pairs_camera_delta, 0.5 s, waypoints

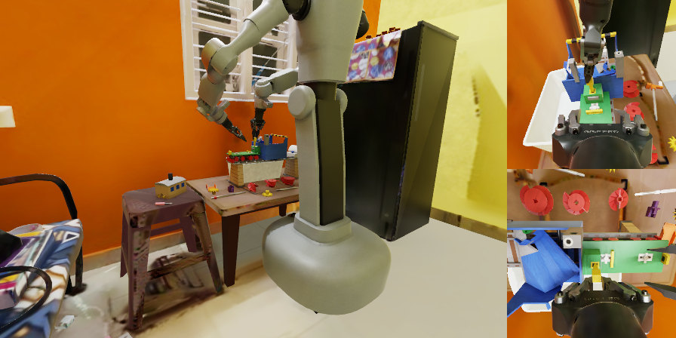R 8 -188 1440, -17 88 44, -85 9 -52, 16. L -62 -175 1375, 58 51 64, 52 37 -77, 59. Camera 450, 1 -97 -25

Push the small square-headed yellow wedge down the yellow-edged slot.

R: position x=+0 y=+6 z=+2 grip=-16 | L: position x=+0 y=+0 z=+0 rotation rx=+0.0 ry=-0.1 rz=+0.0 grip=+1
